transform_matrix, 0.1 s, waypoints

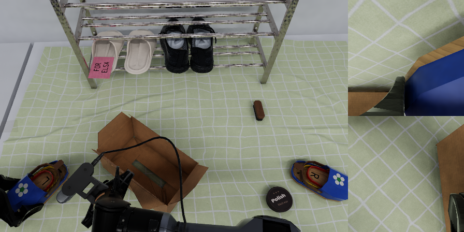R 210 205 141, 49 23 -84, 71 -67 23, 0. L 222 433 67, 43 -44 -78, 71 70 -1, 86. Camera 6 50 777, 54 -2 -84, -3 -100 0
right matrix: 0.507 0.706 0.495 0.210 0.707 -0.668 0.230 0.205 0.493 0.233 -0.838 0.141; gripper: 0.000
left matrix: -0.554 0.711 0.433 0.222 0.555 0.703 -0.444 0.433 -0.620 -0.006 -0.784 0.067; gripper: 0.086

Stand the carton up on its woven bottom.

right matrix: 0.485 0.688 0.540 0.214 0.652 -0.696 0.301 0.201 0.583 0.205 -0.786 0.225
left matrix: -0.545 0.720 0.430 0.222 0.560 0.694 -0.453 0.433 -0.624 -0.006 -0.781 0.067; gripper: 0.046
